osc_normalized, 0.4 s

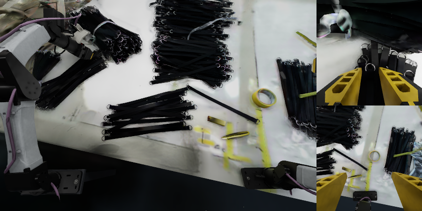R 275 -447 303, 43 0 -90, -2 -100 0, 94. L 594 380 36, 38 -26 -89, -55 -83 1, 36. Camera 51 20 578, 40 -1 -91, -2 -100 1

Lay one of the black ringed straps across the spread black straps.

[0.000, 0.000, 0.000, 0.000, 0.000, 0.000, -1.00, 0.010, -0.006, -0.061, 0.000, 0.004, -0.001, 0.24]
